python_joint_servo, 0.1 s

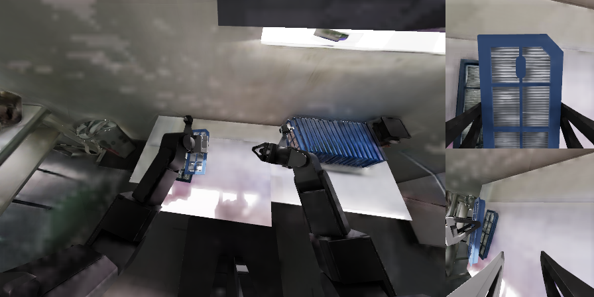R joints 5 9 9 -104 -48 -3 59, 477 -87 143, 50 63 -59, 19 -74 -64, 43. L joints 6 -16 -22 101 26 22 -71, 509 160 107, 41 -20 -89, -6 -98 19, 86. Torso joints 31. Base. Camera 218 26 634, 47 5 -88, 4 -100 -3
right.servo_j([0.079, 0.154, 0.164, -1.824, -0.833, -0.052, 1.022])
right.gripper.move(0.043)
left.servo_j([0.100, -0.280, -0.377, 1.755, 0.446, 0.381, -1.236])
left.gripper.move(0.086)
torso.move(0.031)
base.move(0.000, 0.000, 0.000)

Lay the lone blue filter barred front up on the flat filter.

right.servo_j([0.062, 0.192, 0.164, -1.836, -0.781, -0.080, 1.041])
right.gripper.move(0.044)
left.servo_j([0.100, -0.336, -0.394, 1.734, 0.432, 0.348, -1.247])
left.gripper.move(0.072)
